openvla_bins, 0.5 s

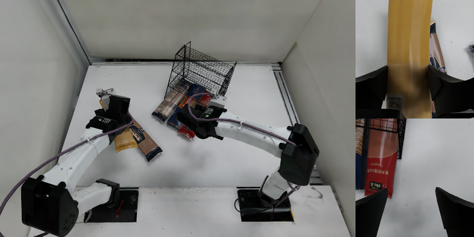R 135 32 818, 33 -21 92, 91 34 -25, 87. L -260 16 822, -37 -21 90, 89 -35 29, 65. Camera 854, 0 -50 -87

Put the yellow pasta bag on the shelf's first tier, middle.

166 148 106 124 122 117 255 152 126 127 128 146 161 68
